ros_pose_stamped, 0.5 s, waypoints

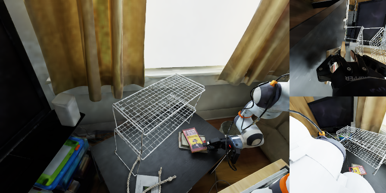R 377 -150 62, 33 90 -28, 5 28 96, 45. Camera 47 461 868, 72 -32 -62, -36 -93 7
pose: {position: {x: 0.3768, y: -0.1496, z: 0.0616}, orientation: {x: 0.120, y: 0.791, z: 0.588, w: 0.119}}
gripper: {position: 0.0453}

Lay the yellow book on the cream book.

pose: {position: {x: 0.3777, y: -0.1531, z: 0.0640}, orientation: {x: 0.146, y: 0.830, z: 0.530, w: 0.092}}
gripper: {position: 0.0604}
